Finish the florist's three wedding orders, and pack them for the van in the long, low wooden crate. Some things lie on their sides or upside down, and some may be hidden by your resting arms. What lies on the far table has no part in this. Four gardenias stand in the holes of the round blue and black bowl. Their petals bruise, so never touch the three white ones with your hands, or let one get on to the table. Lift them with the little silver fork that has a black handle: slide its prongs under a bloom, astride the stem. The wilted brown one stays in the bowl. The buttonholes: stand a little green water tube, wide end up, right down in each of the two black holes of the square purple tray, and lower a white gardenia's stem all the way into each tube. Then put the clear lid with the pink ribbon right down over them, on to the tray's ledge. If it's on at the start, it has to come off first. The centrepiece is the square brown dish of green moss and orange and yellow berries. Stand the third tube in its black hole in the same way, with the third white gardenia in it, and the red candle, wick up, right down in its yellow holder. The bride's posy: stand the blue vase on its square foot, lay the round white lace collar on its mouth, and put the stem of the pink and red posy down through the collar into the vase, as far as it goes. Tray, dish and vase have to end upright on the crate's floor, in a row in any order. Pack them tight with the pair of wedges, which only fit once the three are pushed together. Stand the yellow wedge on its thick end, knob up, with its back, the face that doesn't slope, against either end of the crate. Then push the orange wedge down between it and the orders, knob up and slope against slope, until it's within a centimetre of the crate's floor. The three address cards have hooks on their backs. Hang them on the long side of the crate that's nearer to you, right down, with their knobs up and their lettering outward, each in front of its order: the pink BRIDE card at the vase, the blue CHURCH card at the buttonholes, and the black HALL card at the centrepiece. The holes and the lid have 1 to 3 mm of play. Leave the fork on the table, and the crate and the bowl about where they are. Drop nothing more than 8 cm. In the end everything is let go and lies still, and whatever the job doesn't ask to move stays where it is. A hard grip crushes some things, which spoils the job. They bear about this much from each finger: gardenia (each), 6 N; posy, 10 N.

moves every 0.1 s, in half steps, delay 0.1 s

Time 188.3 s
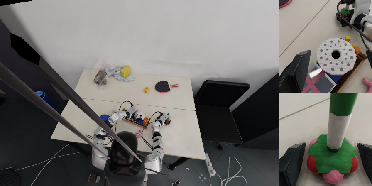C551 R573748383571536560565500424068e540715313 L510718372580551532538499407077e443702328

hold
hold
hold
hold
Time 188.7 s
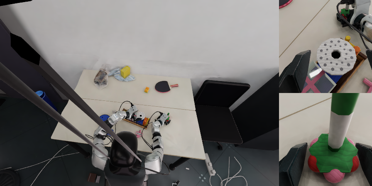C551 R572749383571536560565500424065e540715313 L510718372580551532538499407077e443702328

hold
R500500500500500500495
R500500500500500500495
R500500500500500500495
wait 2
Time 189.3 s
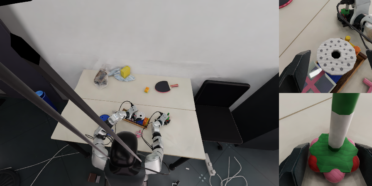C551 R572749383571536560565500424058e540715313 L510718372580551532538499407077e443702328

hold
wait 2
R500500500500500500495
R500500500500500500495
hold
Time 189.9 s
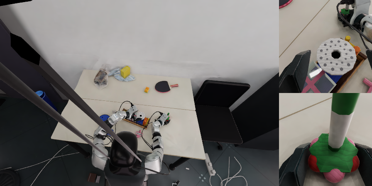C551 R572749383571536560565500424055e540715313 L510718372580551532538499407077e443702328

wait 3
R500500500500500500495
R500500500500500500495
R500500500500500500495
R500500500500500500508
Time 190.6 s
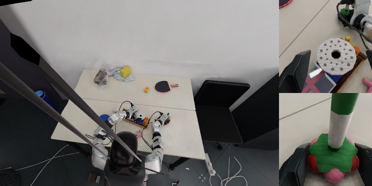C551 R572749383571536560565500424055e540715313 L510718372580551532538499407077e443702328

hold
hold
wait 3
R500480500
R500458500
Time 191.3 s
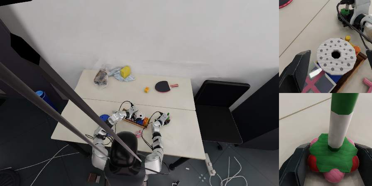C551 R572748383571536560565500424055e541714313 L510718372580551532538499407077e443702328

R504452502484486497500
R504458504466474494500
R506474502441456491500
R502488496425444490500
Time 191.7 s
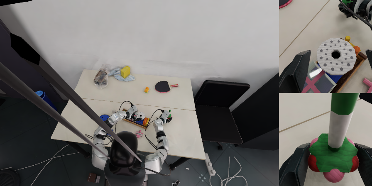C551 R575739384567540563572488431055e549710311 L510718372580551532538499407077e443702328

R499498482415436489500
R494508466411436489500
R493516446409438489500
R496518434409442487500
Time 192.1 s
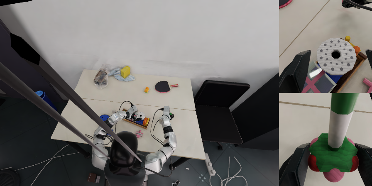C551 R574735383546565561588459477055e556697313 L510718372580551532538499407077e443702328

R501518418407446483500
R501516412407448481500
R501516406407452477500
R501514404406452475500
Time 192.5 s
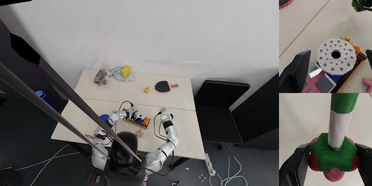C551 R570736372534588534582455535055e556684317 L510718372580551532538499407077e443702328

R501512404406454473500
R497510408406452473500
R497510418414456475500
R500506428423462478500
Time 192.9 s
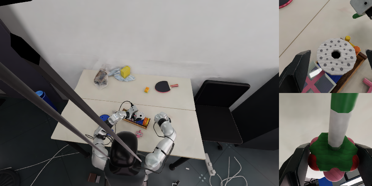C551 R567738356542591495558478578055e550678321 L510718372580551532538499407077e443702328

R503518452447476485500
R505530474469486490500
R506532492488496495500
R506526500
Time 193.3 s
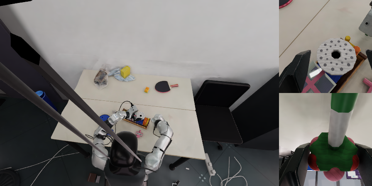C551 R566743347551582475542501591055e546679324 L510718372580551532538499407077e443702328

R506516506
R504514506
R502510508
R502510508
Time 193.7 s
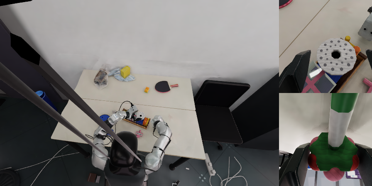C551 R566746347552581473542503591055e545682325 L510718372580551532538499407077e443702328

R502506508
R502506506
R502506506
R502504506
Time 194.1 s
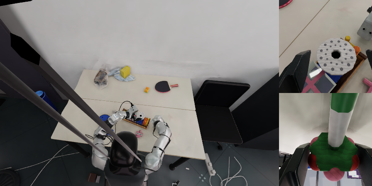C551 R567746347552581473544502590055e544683325 L510718372580551532538499407077e443702328

R502504506
R502504504
R502504504
R502504504
R502504504
R502504502
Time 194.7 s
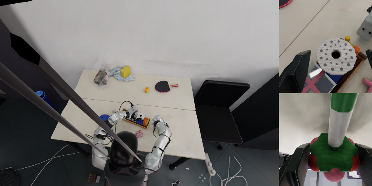C551 R567747347552581473544501590055e544683325 L510718372580551532538499407077e443702328

R502502502
hold
hold
hold
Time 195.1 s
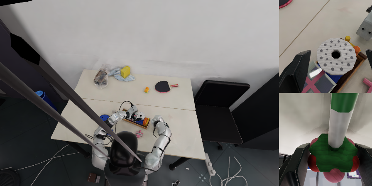C551 R567747347552581474544501590055e544683325 L510718372580551532538499407077e442702328

R502502500500500500514 L462492496
R500502500500500500514 L423482492500502498500
R498496500509504518508 L389472482
R496494502518502537500 L378464473498506496500
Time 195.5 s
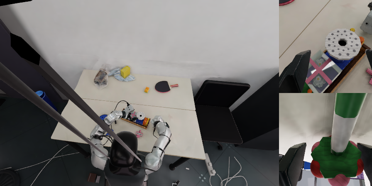C551 R567748347551582475542501591068e546683324 L499717373579552534539500408077e436701325

R488494505530500562500 L374458469500504496500
R476496509536496576500 L378456467500504496500
R471496512534494572500 L404462473502504496500
R467498512527490561500 L427466480
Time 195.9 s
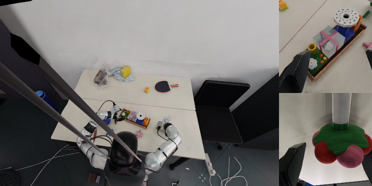C551 R569747347521597489546500589068e558678315 L476712368578553533539499408077e421695315

R469494514525492551500 L461478488
R477492511523496547500 L480488495
R483490511522498543500 L496494498
R485490513520498541500 L494500500
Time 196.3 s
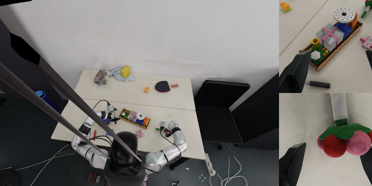C551 R566747347491600503544501590068e564678306 L469708366580551532537501407077e417693311

R487488513520498537500 L494502500
R491486511518500535500 L494502500
R492486508518500533500
R493486510518500533500
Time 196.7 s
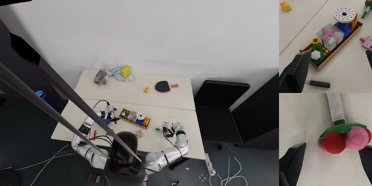C551 R565747348471595512543502590068e566680303 L469708366580550533538500407077e417692311

R495484510518500531500
R493484510520500533500
R493484510518500531500
R495484510518502527500
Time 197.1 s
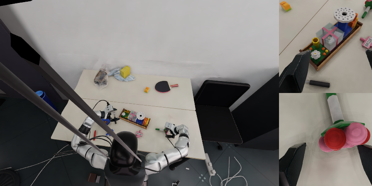C551 R564746348455587519543502590068e567685302 L469708366580550533538500407077e416692311

R499484510515502523500
R498484508515502523500
R500486508511502515500
R502486508508502508500
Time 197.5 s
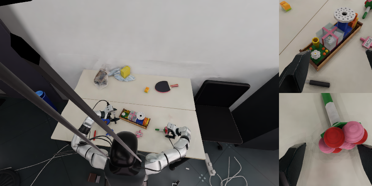C551 R563746349444579525542501591068e566690303 L469708366580550533538500407077e416692311

R502490504
R500494502
R500494502
R500496500
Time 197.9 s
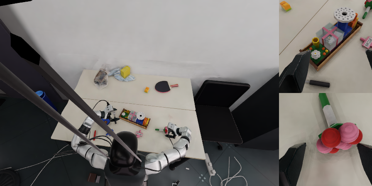C551 R563744349442577527542500591068e566690303 L469708366580550533538500407077e416692311

R500496500
hold
hold
hold
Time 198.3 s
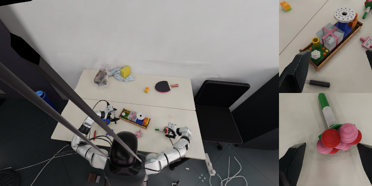C551 R563744349442577527543500590068e566690303 L469708366580550533538500407077e416692311

hold
hold
R502500500500500500511
R502500500500500500511
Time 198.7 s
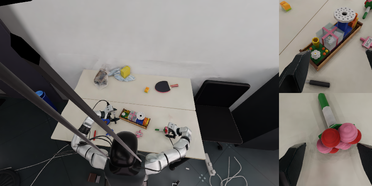C551 R563744349442576528543500590071e566690303 L469708366580550533538500407077e416692311

R502500500500500500506
hold
hold
hold
R496500504495488488500
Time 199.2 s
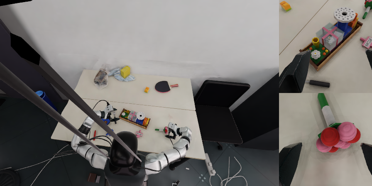C551 R563744349442577528543500590079e566690303 L469708366580550533538500407077e416692311

R496498508493476474500
R499500510488464461500
R500504506483458453500
R502506504484464459500
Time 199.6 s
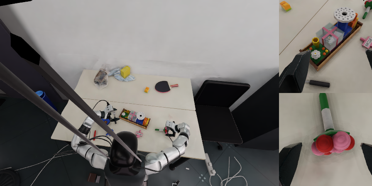C551 R562743352451585517528497596079e564688306 L469708366580550533538500407077e416692311

R506504500486472465500
R506506496491484480500
R504502496495492490500
hold
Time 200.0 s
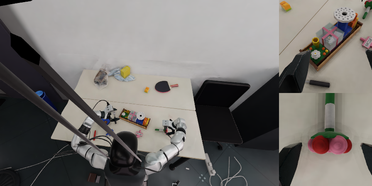C551 R563743352464593505513500599079e562685310 L469708366580550533538500407077e416692311

hold
hold
hold
hold
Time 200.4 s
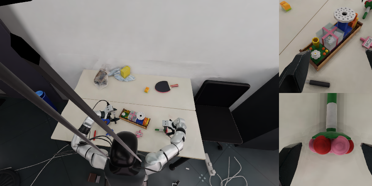C551 R563743352465593504513500599079e562685310 L469708366580550533538500407077e416692311

hold
hold
hold
R500506500508500498500
R498510500516500495500
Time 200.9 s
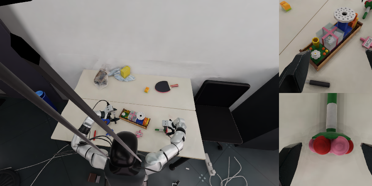C551 R563743352465594505512500599079e562685310 L469708366580550533538500407077e416692311

R496514500512500497500
R490516501
R494514502
R498514498
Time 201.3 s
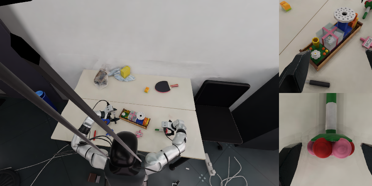C551 R562745352467594510512493599079e564684308 L469708366580550533538500407077e416692311

R498510498
R500506500
R500504498500500500495
R500504498500500500495
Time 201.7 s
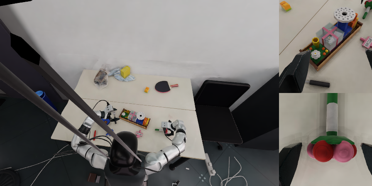C551 R562746352467594510512493599078e564684308 L469708366580550533538500407077e416692311

R500504498500500500495
R502504498500500500495
R502502498500500500495
hold
